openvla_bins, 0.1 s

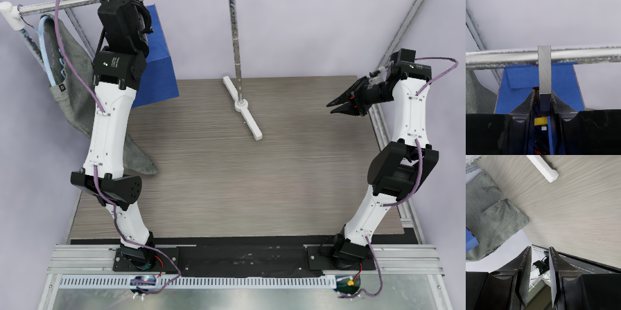R 313 -148 884, -58 2 81, 52 78 35, 20. L -253 -357 712, -27 -83 49, 96 -22 15, 14. Camera 950, -2 -51 -86

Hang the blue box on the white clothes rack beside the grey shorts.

128 128 128 128 128 128 59 126 123 128 133 128 128 0
